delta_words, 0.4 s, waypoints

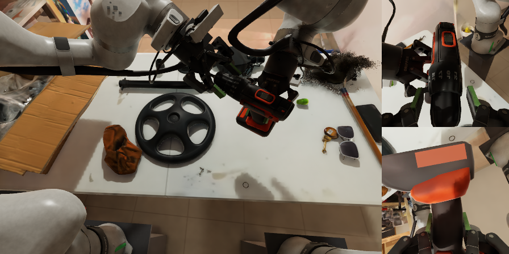R 166 448 277, -38 62 -69, 75 -23 -62, 46. L 82 363 320, 74 51 -44, -57 13 -81, 69. Camera 699, -4 88 48, 100 4 0

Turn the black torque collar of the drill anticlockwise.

R right 0 tipaway 0 close 40 L right 7 up 2 near 7 tipaway 0 close 4
